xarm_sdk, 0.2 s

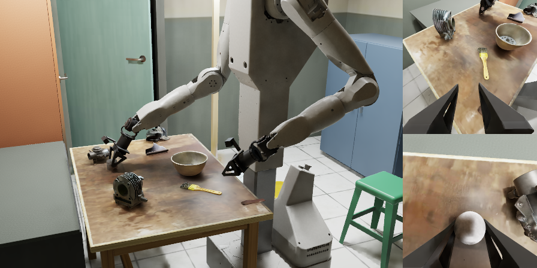R 649 -310 33, 56 0 -83, 0 -100 0, 51. L 311 241 156, 51 -58 -64, -75 -66 -1, 41. Base. Camera 1047 1623 883, -39 -86 -34, -91 41 0
right.set_servo_cartesian([648.6, -310.0, 32.8, 179.9, -34.0, 0.3])
right.set_gripper_position(477)
left.set_servo_cartesian([311.1, 241.4, 155.7, -179.2, -50.3, -49.4])
left.set_gripper_position(389)
base.move(0.0, 0.0, 0.0)

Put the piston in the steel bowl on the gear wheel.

right.set_servo_cartesian([651.8, -313.2, 49.1, 179.5, -34.4, 0.2])
right.set_gripper_position(90)
left.set_servo_cartesian([311.2, 241.3, 155.6, -179.2, -50.3, -49.4])
left.set_gripper_position(392)
